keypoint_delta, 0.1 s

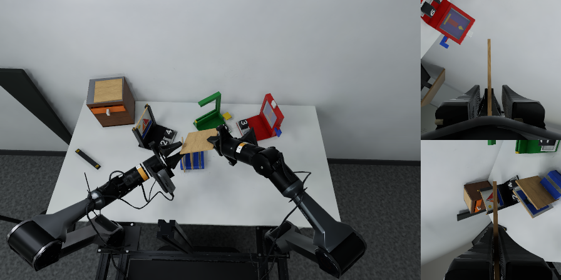R 14 686 363, -64 54 55, 32 84 -44, 5. L -92 716 346, 81 -3 58, -34 -83 44, 29. Camera 1001, 1 88 47, 100 -1 0

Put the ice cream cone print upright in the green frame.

R500500500502504498499496502 L513503511500496500502505497
